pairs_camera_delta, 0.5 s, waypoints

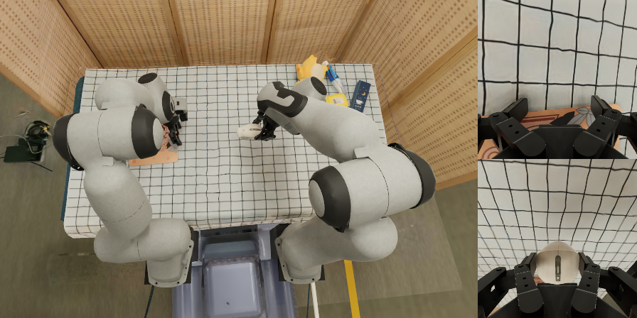R 71 -113 1113, -51 32 80, 10 94 -32, 54. L -258 -101 1248, 16 54 83, 12 82 -56, 85. Camera 1170, 1 -32 -95

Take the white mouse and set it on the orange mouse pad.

R: position x=+0 y=+2 z=-2 rotation rx=-0.1 ry=-0.2 rz=+0.0 grip=-40 | L: position x=+58 y=-21 z=-85 rotation rx=+3.3 ry=+3.9 rz=-1.8 grip=-1
